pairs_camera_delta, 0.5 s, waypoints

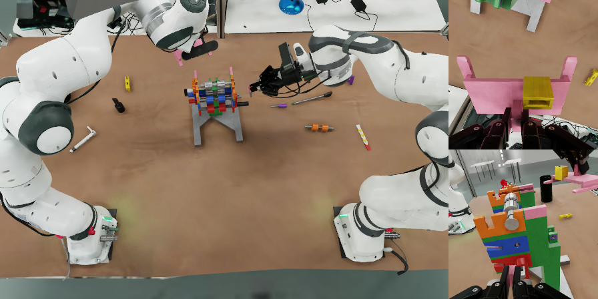R 109 -227 1048, -90 27 35, -5 -85 52, 10. L -130 -398 1050, -16 -4 99, -91 39 -13, 13. Camera 1172, 0 -39 -92

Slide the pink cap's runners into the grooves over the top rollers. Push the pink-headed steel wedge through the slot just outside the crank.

R: position x=-33 y=-14 z=-13 rotation rx=+2.2 ry=-9.2 rz=+2.2 grip=-10 | L: position x=+58 y=+1 z=-13 rotation rx=+1.0 ry=+2.8 rz=+10.5 grip=-13
